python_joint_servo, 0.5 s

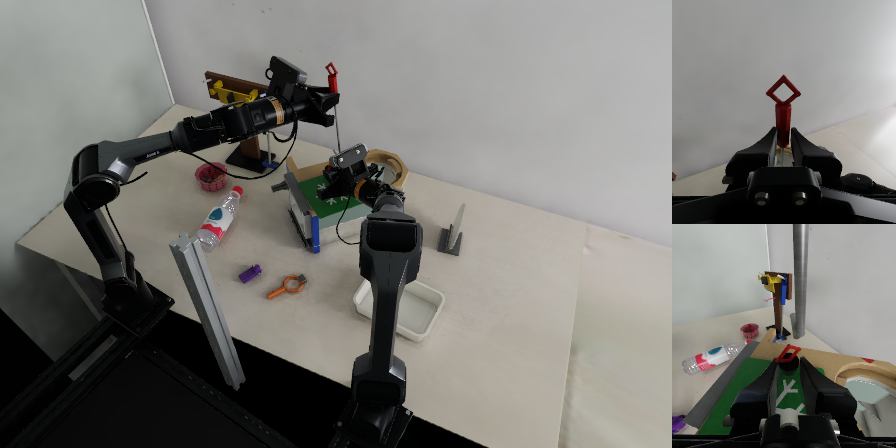R joints 18 108 -68 -74 -42 54, 433 -6 203, 47 82 -31, 87 -50 0, 25. L joints -40 94 -94 53 27 -56, 403 -18 442, 89 -42 -18, -42 -91 3, 17. Camera -352 -370 993, 60 27 -75, 41 -91 0
right.servo_j([0.316, 1.893, -1.179, -1.284, -0.732, 0.942])
right.gripper.move(0.025)
left.servo_j([-0.700, 1.642, -1.649, 0.920, 0.471, -0.975])
left.gripper.move(0.017)

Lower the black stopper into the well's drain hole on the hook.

right.servo_j([0.315, 1.895, -1.179, -1.284, -0.732, 0.941])
right.gripper.move(0.000)
left.servo_j([-0.718, 1.668, -1.669, 0.936, 0.502, -0.997])
left.gripper.move(0.000)
